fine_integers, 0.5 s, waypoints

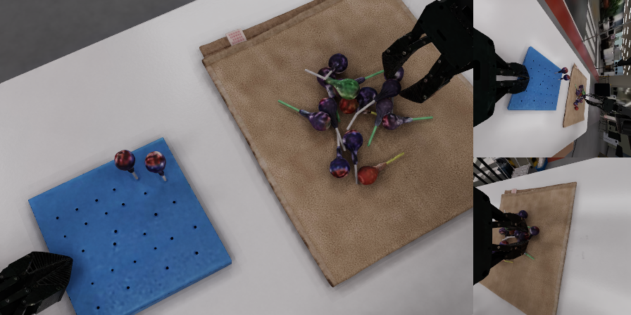R 513 -358 40, 17 27 -95, -97 -15 -21, 24. L 490 145 27, 28 -73 -62, -94 -34 -3, 0. Camera 236 38 745, 36 -19 -91, -46 -89 0
51275,-35756,3968,-21654,18126,654,2357,49004,14548,2689,20019,-14311,9960,0

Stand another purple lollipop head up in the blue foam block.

51311,-37368,8884,-21632,18139,651,0,48339,15282,1097,20384,-14225,9585,0
